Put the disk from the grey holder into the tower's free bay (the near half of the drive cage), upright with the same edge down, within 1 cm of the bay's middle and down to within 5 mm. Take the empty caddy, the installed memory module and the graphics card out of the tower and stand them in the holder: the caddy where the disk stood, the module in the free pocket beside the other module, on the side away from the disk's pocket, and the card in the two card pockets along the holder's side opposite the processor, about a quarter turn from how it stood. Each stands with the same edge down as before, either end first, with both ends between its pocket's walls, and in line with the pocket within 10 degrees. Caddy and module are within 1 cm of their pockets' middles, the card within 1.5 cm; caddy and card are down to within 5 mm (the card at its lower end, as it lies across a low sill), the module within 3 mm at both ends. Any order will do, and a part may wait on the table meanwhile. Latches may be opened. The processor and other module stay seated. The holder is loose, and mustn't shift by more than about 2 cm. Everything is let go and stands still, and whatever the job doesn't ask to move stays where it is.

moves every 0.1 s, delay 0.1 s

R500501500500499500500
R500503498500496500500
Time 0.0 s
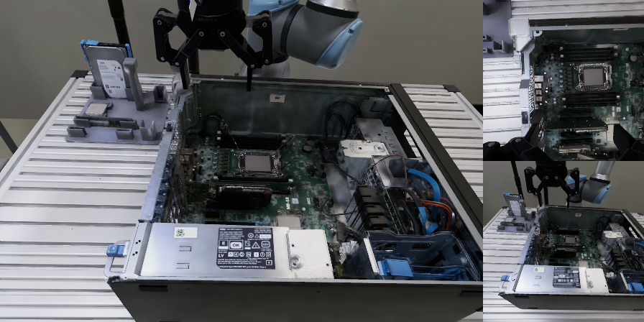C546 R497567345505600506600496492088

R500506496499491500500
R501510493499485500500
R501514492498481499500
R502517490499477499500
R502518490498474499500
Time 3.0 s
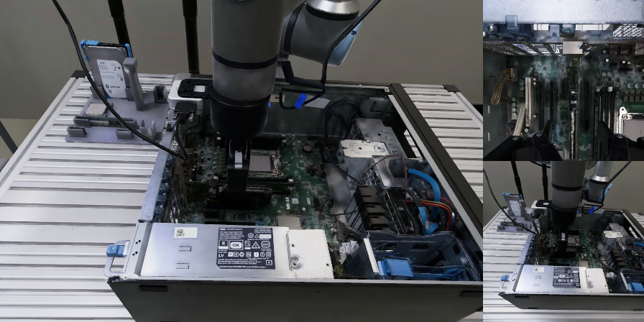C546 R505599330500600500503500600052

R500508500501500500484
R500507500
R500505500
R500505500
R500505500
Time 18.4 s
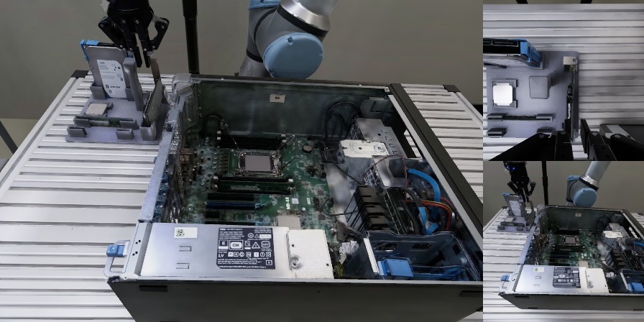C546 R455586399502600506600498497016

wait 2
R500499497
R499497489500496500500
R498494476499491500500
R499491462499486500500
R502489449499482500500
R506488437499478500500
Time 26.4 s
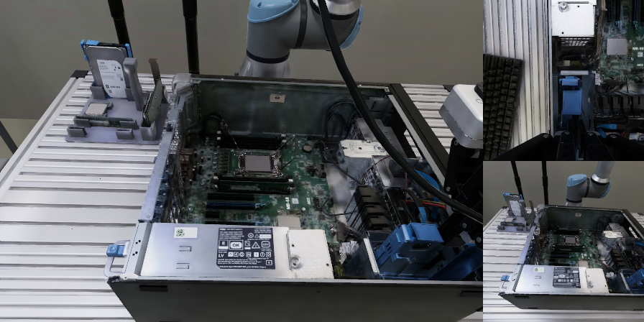C546 R560573290500600501504499600009

R500481499
R500481499
R500485499
R500486499
R500485499
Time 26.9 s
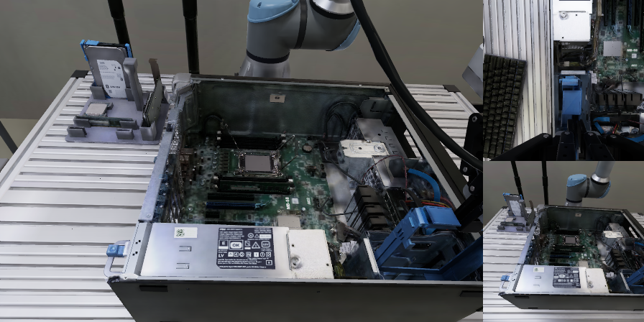C546 R560566290500600501504499600009

R500481499
R500481499
R500481499
R500481499
R500485499
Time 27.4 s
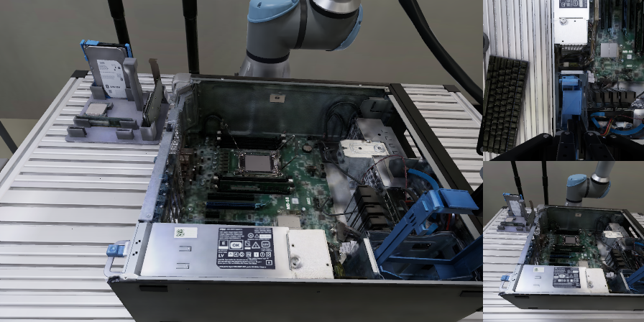C546 R560559290500600501504499600009

R500485499
R500485499
R500481499
R500481499
R500481499
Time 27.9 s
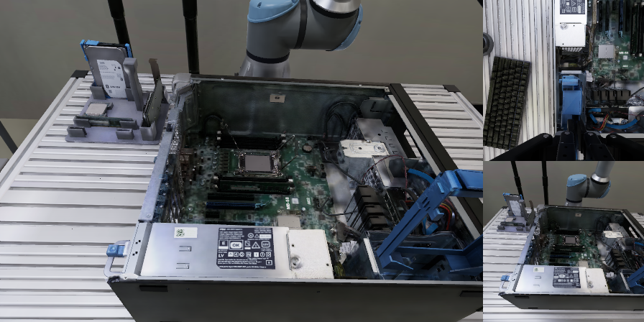C546 R560553290500600501504499600009

R500481499
R500486499
R500491499
R500497499
R500498499
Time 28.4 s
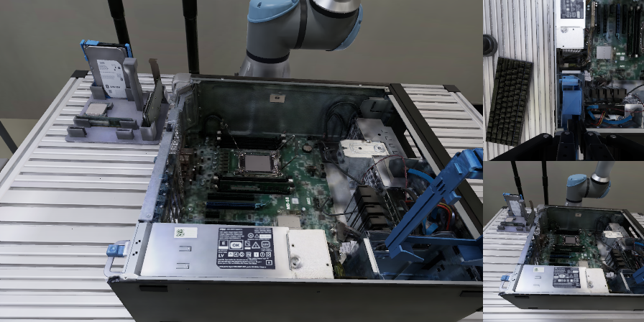C546 R560547289500600501504499600009

R500498499
R500498499
R500498499
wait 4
R491500500
R468499500
R434498502
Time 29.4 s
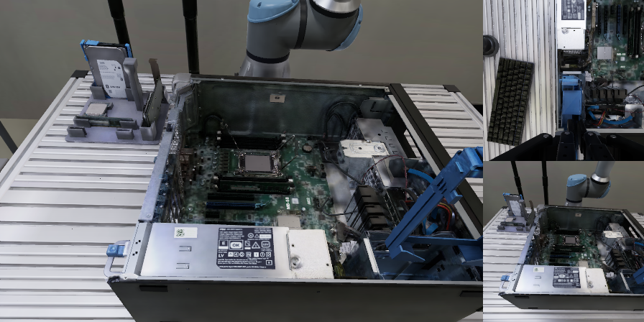C546 R560547289500600500504500600009

R402498507
R380498516
R367499529
R364500543
R369501555
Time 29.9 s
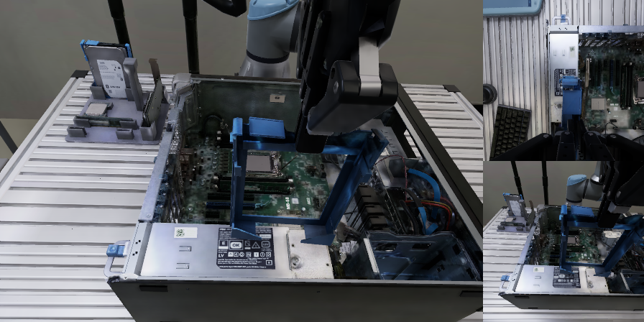C546 R517545295500600500504500600009

R380501563499500500492
R398502566
R418502563
R441503552
R464502534
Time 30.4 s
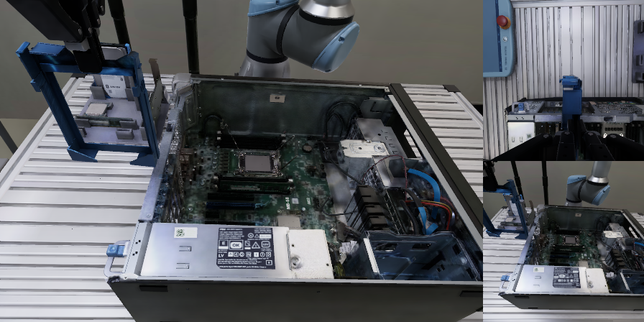C546 R463545325500600499504501600009

R485502515
R497501504
hold
hold
R501502500
R500502500
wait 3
R495511503
R481538511
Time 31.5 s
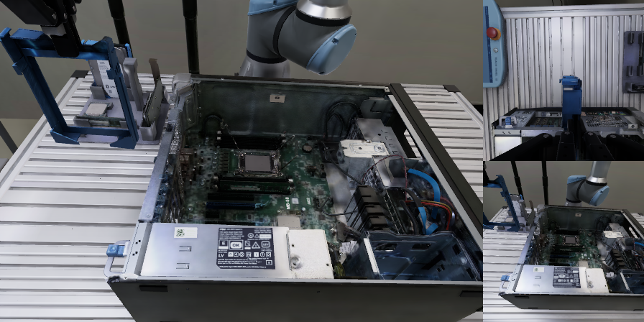C546 R456546331500600499504501600009

R465571524
R459594537
R465599546
R476586546499500500492
R487558534
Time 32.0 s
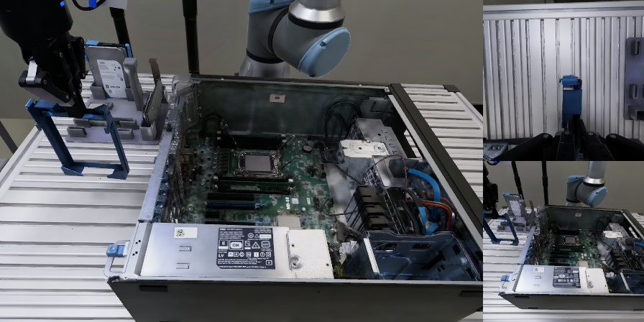C546 R443580345500600499504501600009

R495526517
R499506504
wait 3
R499500500
R499501500
R500502500
R500503500
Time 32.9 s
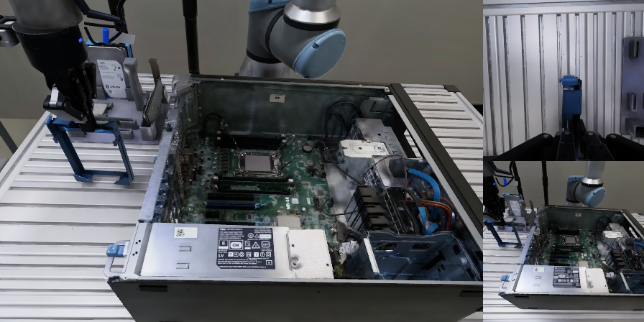C546 R441591351500600498504502600009

R500503500
R500503500
R500503500
R500504500
R500504500
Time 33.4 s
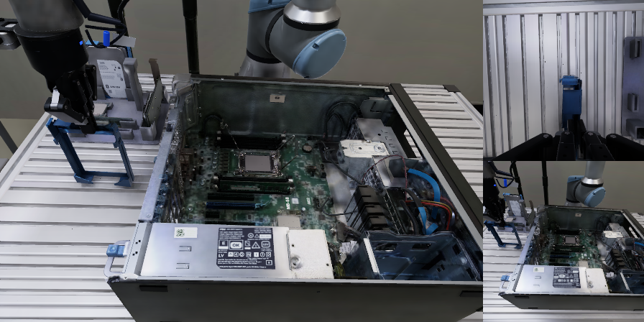C546 R441592351500600498504502600009

R501504500
R501503500
R500503500
R500503500
R500503500
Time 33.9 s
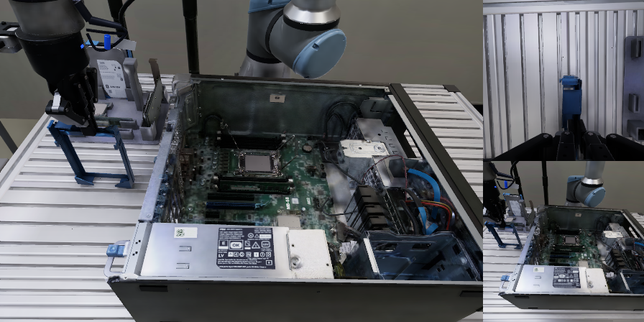C546 R441593351500600498504502600009

R501502500
hold
hold
R500500500500500500516
R500500500500500500516
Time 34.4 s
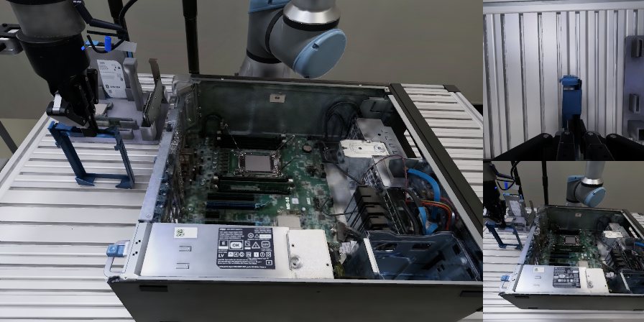C546 R441593351500600498504502600009

R500499500500500500516
R500499500500500500507
R500493500
R500487500
R499482500
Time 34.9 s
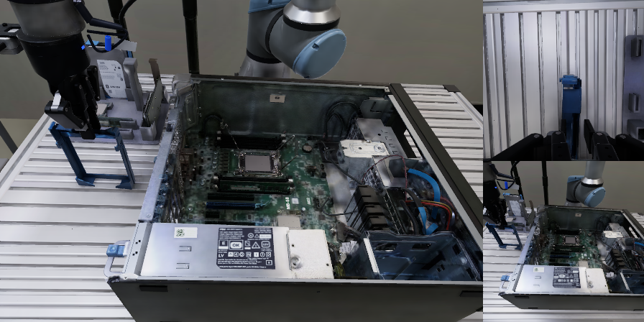C546 R441593352500600498504502600025

R499482500
R499484500
R499484500500500501514
R499484500500500501514
R499487500500500501513
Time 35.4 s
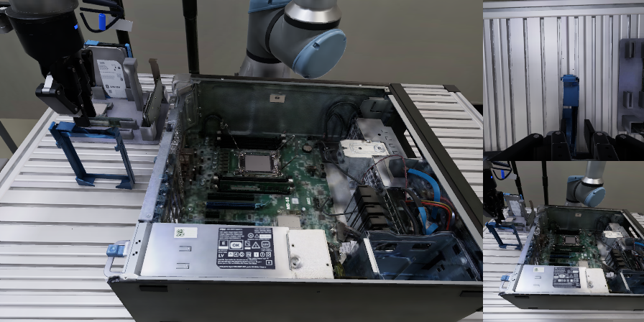C546 R441585352500600498504502600031

R500493500
R500498500
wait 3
R496499505
R487498521
R476498545
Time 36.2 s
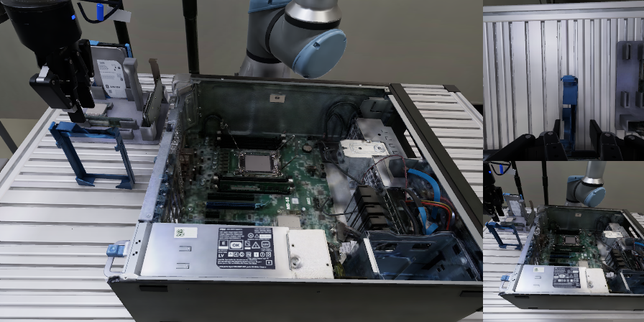C546 R440583353499600498504502600038

R468499569
R466499585501501499500
R469499596
R477500601
R487501600501500500500
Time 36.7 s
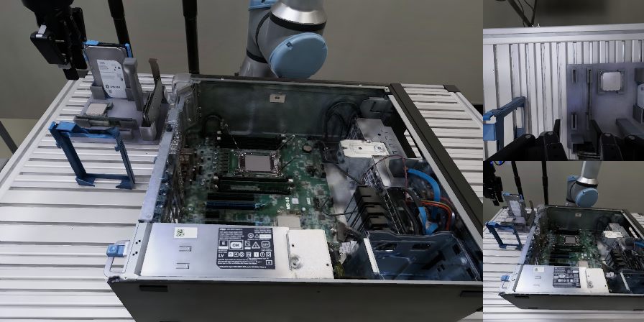C546 R428582382500600499504501600038

R495502592
R502502579
R505502561501501499500
R505501538
R503501517
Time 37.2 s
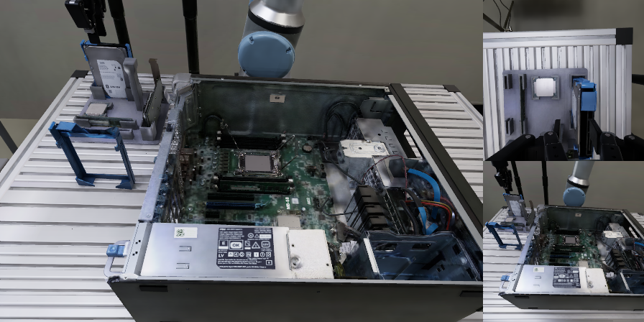C546 R426582423500600500505500600038

R501501504
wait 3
R500502500
R500504500
R500506500
R500507501
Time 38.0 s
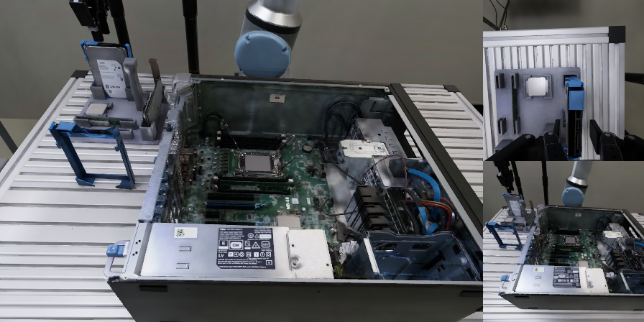C546 R427583425500600501505499600038

R500507500
R500507500
R500506500
R500506500
R500505500
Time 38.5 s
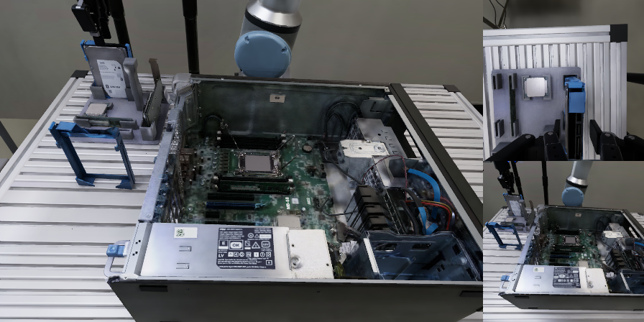C546 R426586425500600501505499600038

R500505500
R500504500
R500503500
R500503500
R500503500
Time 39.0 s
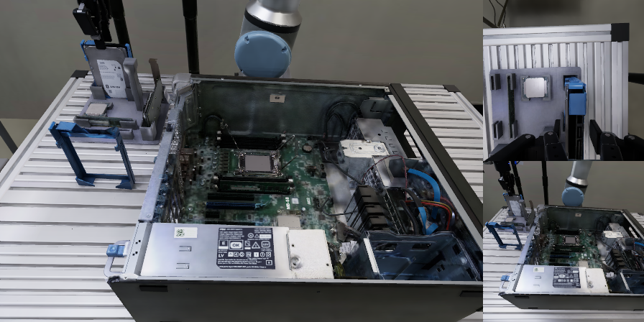C546 R426588425500600501505499600038

R500504500
R500503500
R500503500
R500503500
R500503500
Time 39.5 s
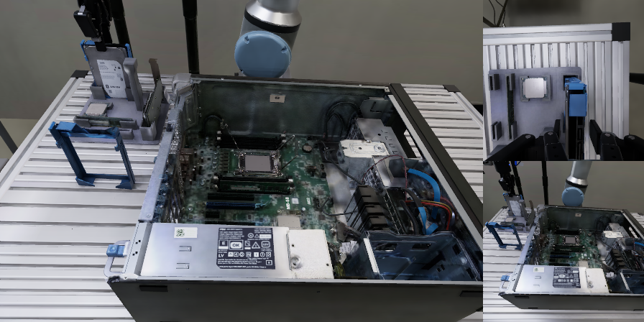C546 R426589425500600501505499600038

R500503500
R500503500
R500503500
R500502500499500501462
R500501500499500501462
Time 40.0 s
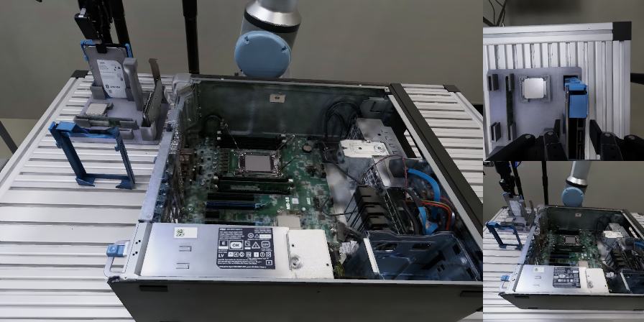C546 R426590425500600501505499600038

R500500500500500500463
R500500500500500500477
R500500500500500500477
R500500500500500500477
R500498500
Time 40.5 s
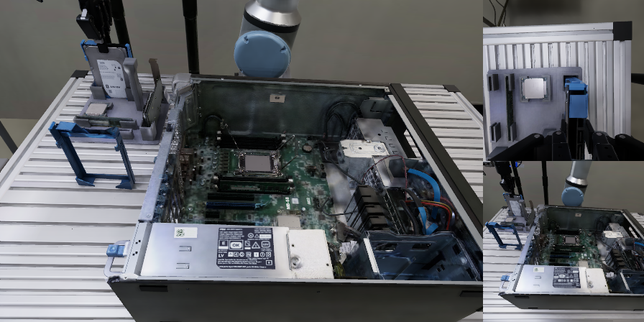C546 R427590425500600500505500600024

R500496500
R500490500
R499485500
R499482500
R499482500
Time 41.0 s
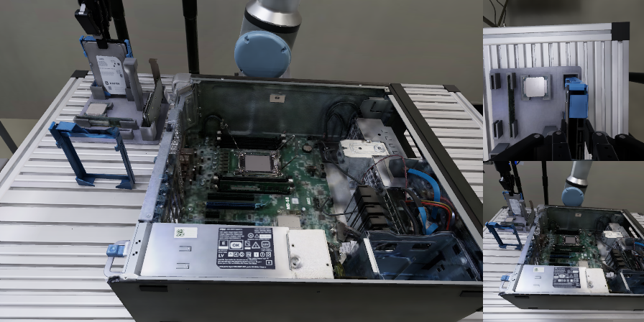C546 R427587425501600500505500600024

R500482500
R499482500
R499482500
R499484500
R500490500
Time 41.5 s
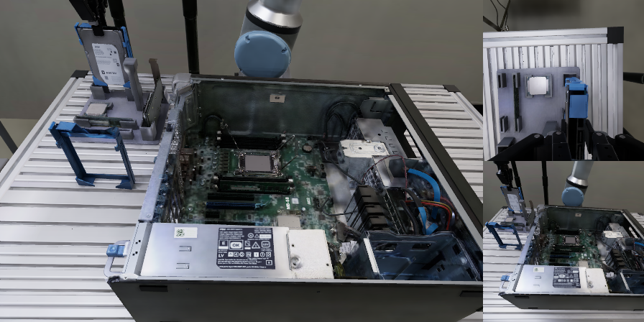C546 R427580425501600500505499600024

R499496500
hold
hold
R500491501
R502469502
R506441503
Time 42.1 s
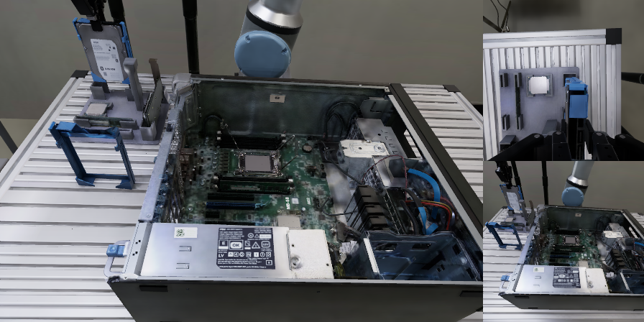C546 R427578425501600500505499600024

R512423503
R517426502
R516447501
R509475501
R503493501
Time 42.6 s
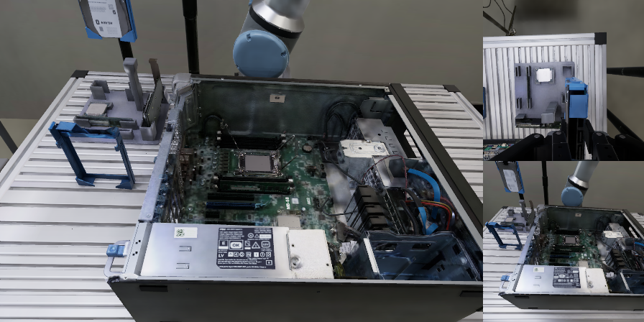C546 R432549426500600500505499600024

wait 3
R499499498
R498498490
R497497478
R496497466
R496496454
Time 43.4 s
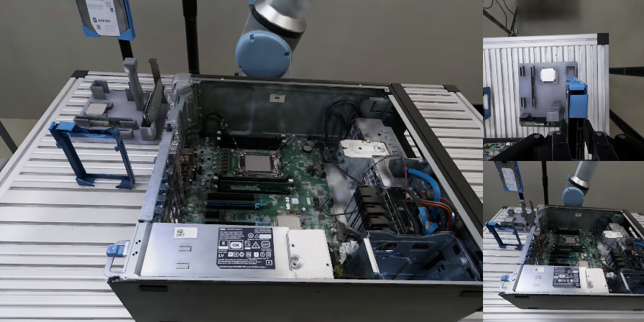C546 R432547422500600501505499600024

R497495443
R501494432
R507494422
R514494413500499501490
R522494406
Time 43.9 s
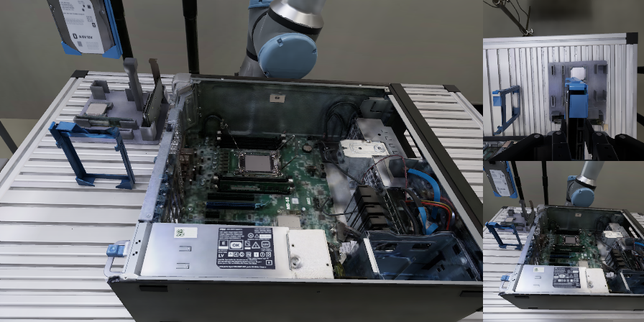C546 R432545397500600501505499600024

R533494401
R545495398
R558496397
R570498399500499499490
R582499404
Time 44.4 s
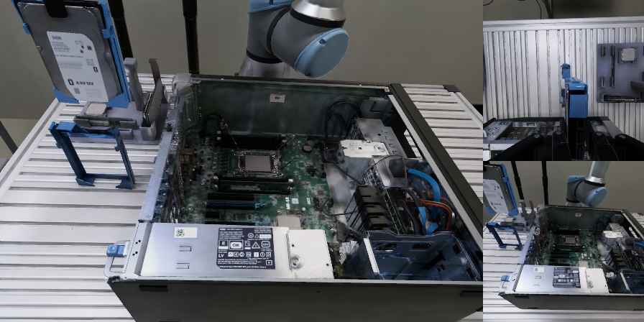C546 R451542347500600501504499600024

R594500410
R604501419
R609501429
R613503441
R613503452
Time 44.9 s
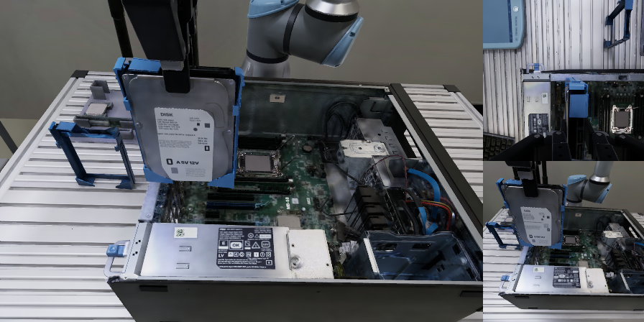C546 R494542309500600501504499600024

R611504463
R604504473500499500490
R595504482
R583504490
R569503495
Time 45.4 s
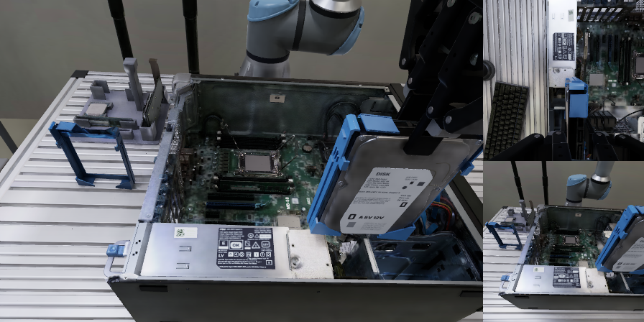C546 R542544294500600501503499600024

R551503498
R531502499
R513501499
R504500499
hold
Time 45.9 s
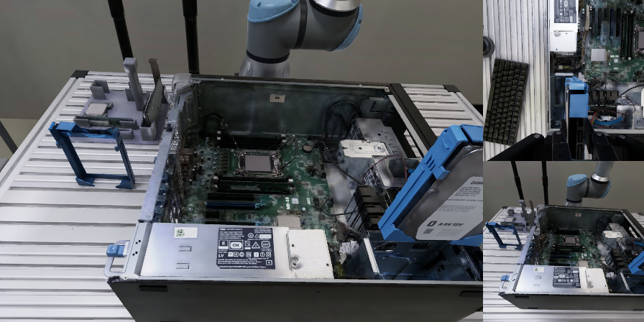C546 R559545293500600501503499600024

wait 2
R500502500
R500504500
R500505500
R501505501
R501505501
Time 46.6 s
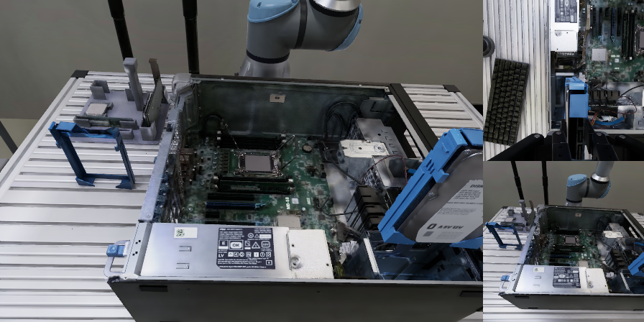C546 R559545293500600501503499600024

R501505501
R500509500
R500513500
R500514500
R500511501
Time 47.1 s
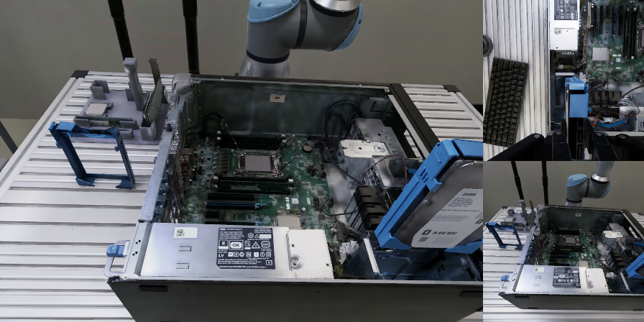C546 R559548293500600501503499600024

R500509500
R500508501
R500508500
R500512501
R500515500
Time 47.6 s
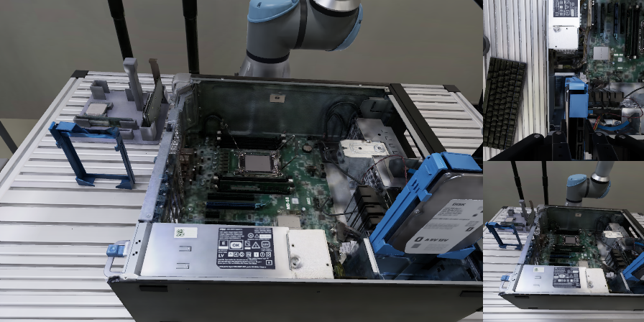C546 R559553293500600501503499600024

R500518500
R500517500
R500517501
R500518501
R500518500
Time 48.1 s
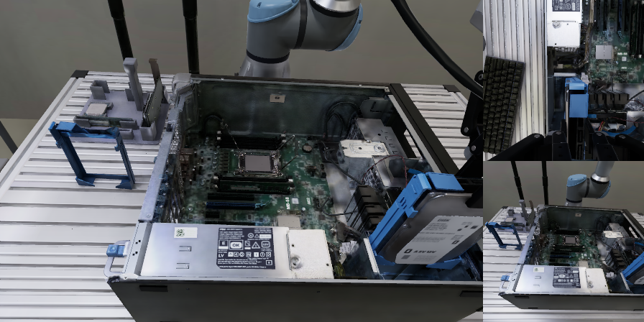C546 R559559293500600501503499600024

R500514500
R500513500
R500514501
R500518501
R500518501
